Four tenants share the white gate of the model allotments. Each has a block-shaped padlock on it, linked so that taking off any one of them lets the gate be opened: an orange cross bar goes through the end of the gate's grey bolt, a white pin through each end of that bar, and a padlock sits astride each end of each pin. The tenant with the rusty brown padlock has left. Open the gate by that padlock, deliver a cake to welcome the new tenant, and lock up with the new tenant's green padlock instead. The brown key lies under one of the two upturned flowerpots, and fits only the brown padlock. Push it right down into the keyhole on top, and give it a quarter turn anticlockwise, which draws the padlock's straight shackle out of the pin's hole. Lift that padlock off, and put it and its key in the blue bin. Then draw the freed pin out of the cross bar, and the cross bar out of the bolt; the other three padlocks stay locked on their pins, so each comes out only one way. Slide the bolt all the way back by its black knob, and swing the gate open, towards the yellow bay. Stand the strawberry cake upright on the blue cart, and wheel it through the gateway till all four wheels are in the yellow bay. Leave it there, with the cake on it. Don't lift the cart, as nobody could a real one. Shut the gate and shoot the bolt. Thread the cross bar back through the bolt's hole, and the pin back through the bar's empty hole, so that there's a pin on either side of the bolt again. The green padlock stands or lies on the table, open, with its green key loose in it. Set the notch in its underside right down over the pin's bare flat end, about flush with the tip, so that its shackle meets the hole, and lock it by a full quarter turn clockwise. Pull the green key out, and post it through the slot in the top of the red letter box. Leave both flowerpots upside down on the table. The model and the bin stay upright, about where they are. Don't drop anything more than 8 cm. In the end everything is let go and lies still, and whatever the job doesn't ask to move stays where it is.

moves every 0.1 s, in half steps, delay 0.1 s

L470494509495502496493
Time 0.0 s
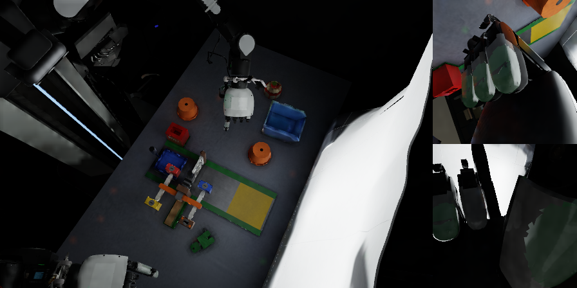C569 R453669233529590531404525515095 L511696357447584513510522403095

L440484517488504492493
L406474531487504496495
L396466543487502496500
L400464544487502496500
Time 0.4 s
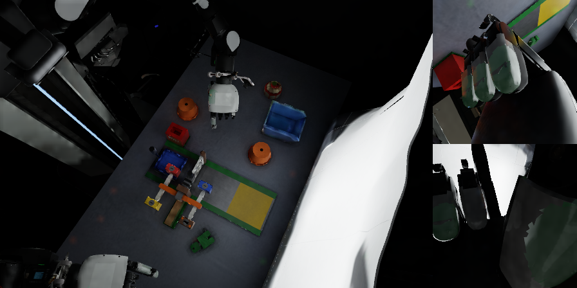C569 R453669233529590531404525515095 L499695358453588508505512401091

L407464542489500496500
L422472534490500497500
L431480526492500498500
L457504516494498498500
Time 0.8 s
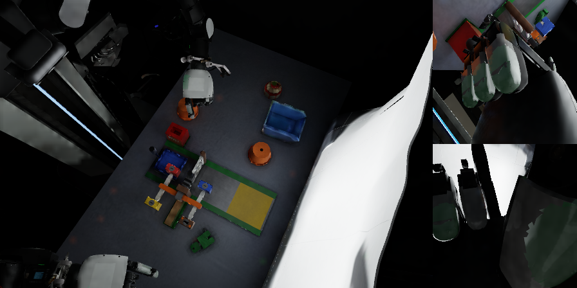C569 R453669233529590531404525515095 L482691365457590502502503400091

L476524509
L492522504
L493512502
hold
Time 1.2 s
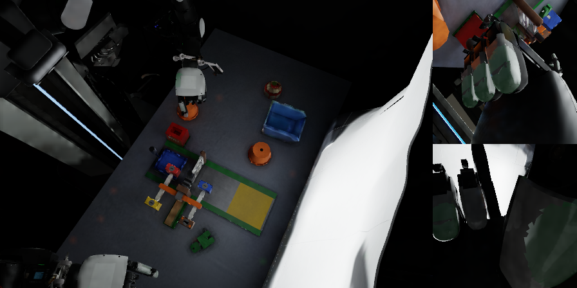C569 R453669233529590531404525515095 L477693367458591500503501400091

hold
L504498499
L504498499
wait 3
L503522499498500499500
L503544499
L496556499
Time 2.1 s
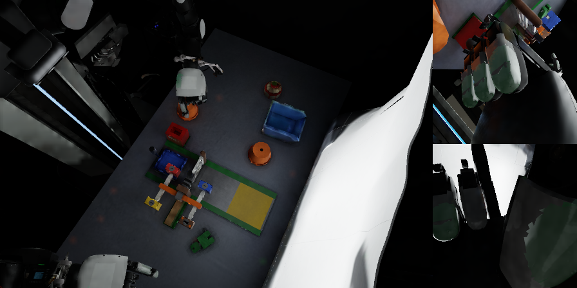C569 R453669233529590531404525515095 L478695366459591499503500400091

L488560498
L488540498
L488520498
L492506498
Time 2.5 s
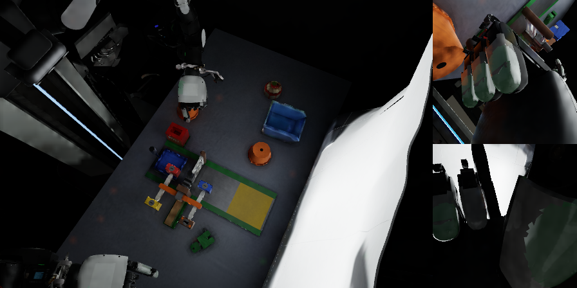C569 R453669233529590531404525515095 L477703366458591499503500400091

hold
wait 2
L500500500500500500493
L500500500500500500493
L500500500500500500487
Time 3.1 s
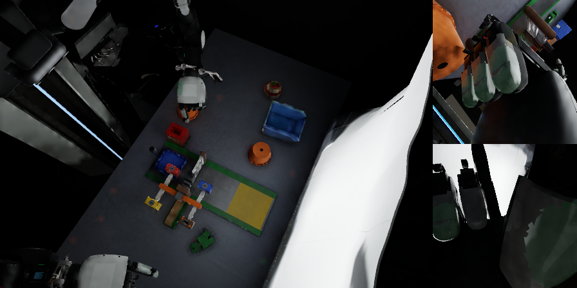C569 R453669233529590531404525515095 L477704366457590499503500400089

L500500500500500500487
L500500500500500500487
L500500500500500500487
L500500500500500500487
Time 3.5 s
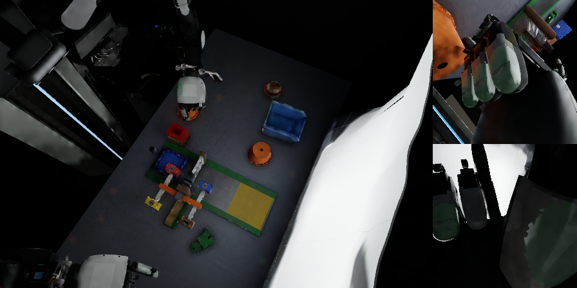C569 R453669233529590531404525515095 L477704366457590499503500400072

L500500500500500500487
L500500500500500500487
L500500500500500500487
L500500500500500500493
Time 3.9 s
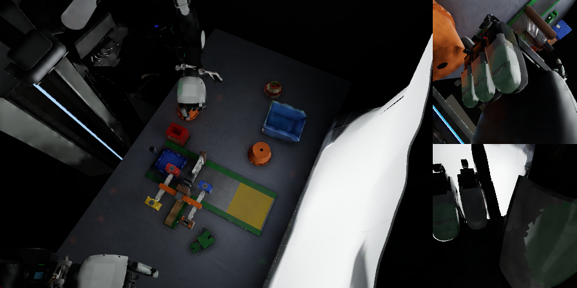C569 R453669233529590531404525515095 L477704366457590499503500400064

L500500500500500500493
L500478500500500500493
L502456501
L520440502
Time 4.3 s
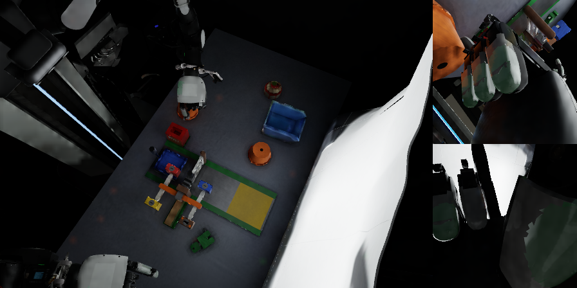C569 R453669233529590531404525515095 L477702366456590499504501400064

L537434503
L547440502500500494490
L552448502500500494490
L535470503500500494490
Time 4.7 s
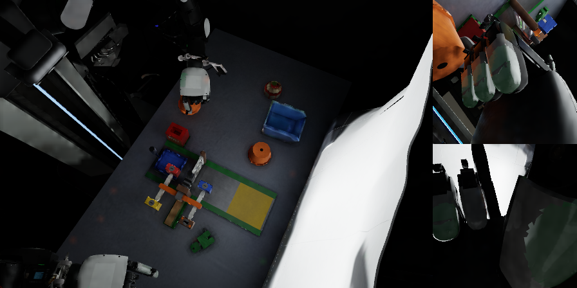C569 R453669233529590531404525515095 L481692367455589499504501400064

L520486502500500494490
L506496502
hold
hold
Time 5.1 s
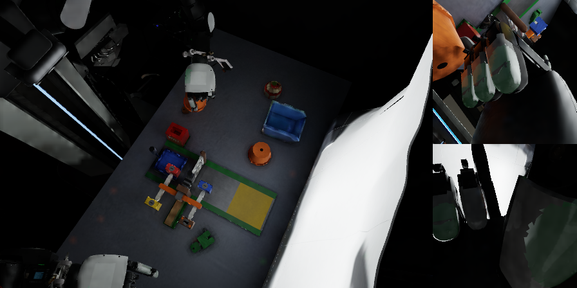C569 R453669233529590531404525515095 L485689367458591499504501400064

L523512499
L548524501
L570538499
L576546499
L558550497
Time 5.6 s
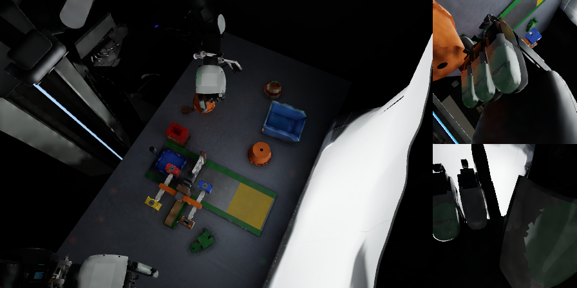C569 R453669233529590531404525515095 L495692368458591499505501400064

L537552497
L512552495
L497550495
L491534495
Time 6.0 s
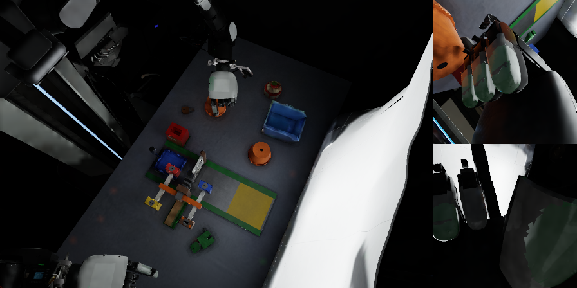C569 R453669233529590531404525515095 L503700368459591499505501400064

L490518497
L494506498
hold
hold
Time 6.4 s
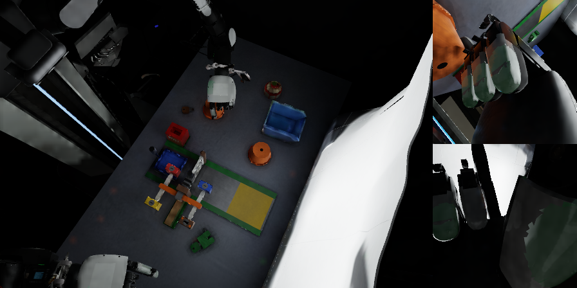C569 R453669233529590531404525515095 L502704367457590499504500400064

hold
L502500501500502500526
L502500501500502500526
L500500500500500500518
L498500499500500500511
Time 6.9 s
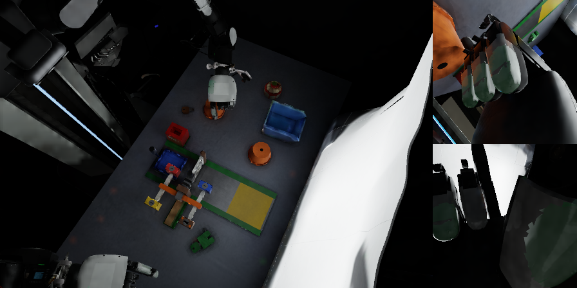C569 R453669233529590531404525515095 L502703367458591499504500400075

L498500499500500500507
L498500499500500500506
L498500499500500500505
hold
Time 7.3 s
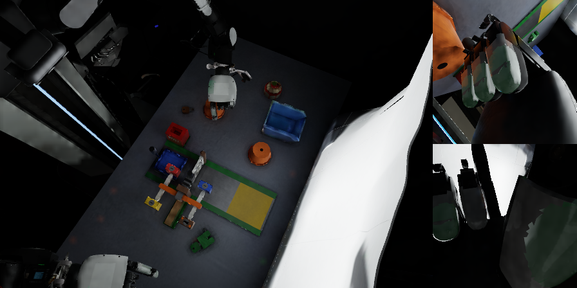C569 R453669233529590531404525515095 L502703367458591499504500400080

L498476499
L498450499
L496444501497504489500
L496450501495506477500
L477470501494510473500
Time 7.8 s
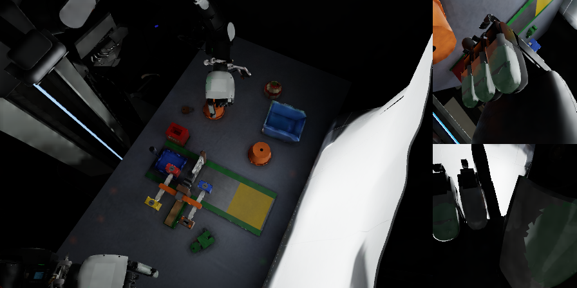C569 R453669233529590531404525515095 L501697367462593498502499400080

L465488504494512467500
L457500503495510469500
L453504502494506473500
L454506500495502471500
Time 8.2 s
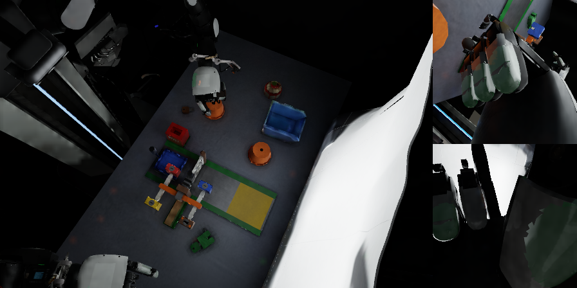C569 R453669233529590531404525515095 L497695367488599496492495400081

L451508501495498471500
L445510501495494469500
L445510501495492469500
L437516499496488473500
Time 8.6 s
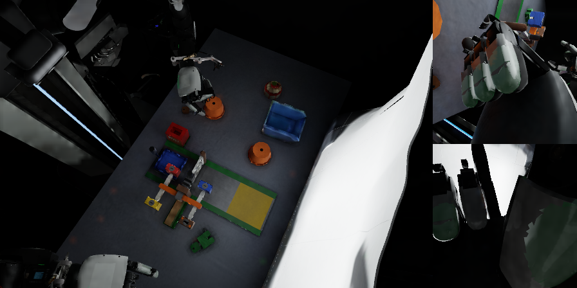C569 R453669233529590531404525515095 L491694367518598493489494401081

L440518498498484474500
L440520498499482477500
L440522498500482481500
L438526497502480480500
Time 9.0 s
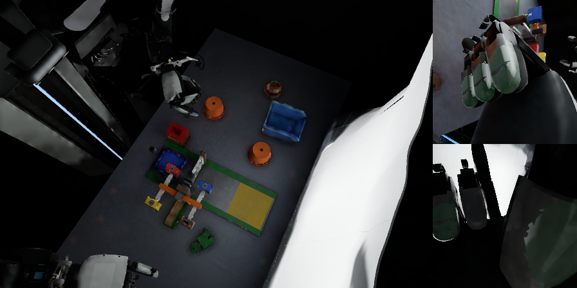C569 R453669233529590531404525515095 L485695367542591494494496400081

L438528497503480476500
L443546495501484490500
L454562494499488502500
L472544495499494504500
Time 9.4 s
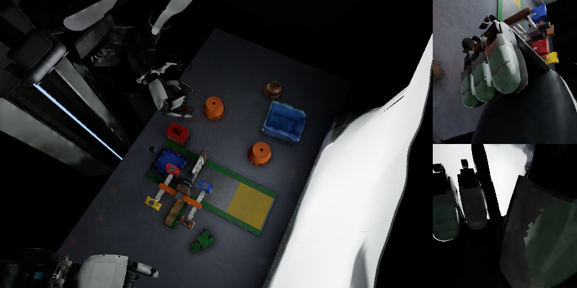C569 R453669233529590531404525515095 L477699367560580504505501400081

L482522496498498506500
L491506495
L497500497
L499500496
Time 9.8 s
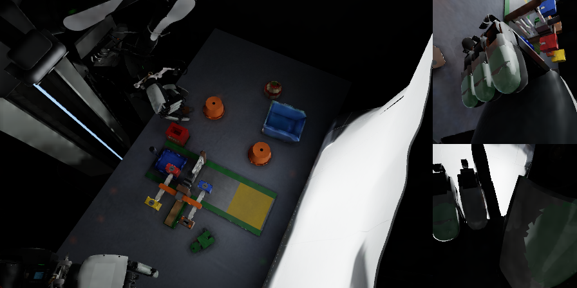C569 R453669233529590531404525515095 L474703367558581505507501400081

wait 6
L500500500498500499493
L500500500498500499493
L499500502500500500487
L499502502500500500487
